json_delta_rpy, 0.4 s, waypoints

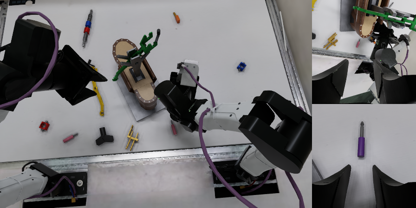R 315 -139 38, 88 -21 -42, -24 -97 0, 39. L 225 114 265, 42 -34 -84, 50 -68 53, 46. Camera -30 -28 804, 33 -1 -94, -7 -100 -1

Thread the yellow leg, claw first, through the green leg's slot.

{"right": {"position": {"x": -0.7, "y": -1.9, "z": 5.0}, "rotation": {"roll": -0.3, "pitch": -0.7, "yaw": -0.6}, "grip": 0.47}, "left": {"position": {"x": 0.0, "y": 0.0, "z": 0.1}}}
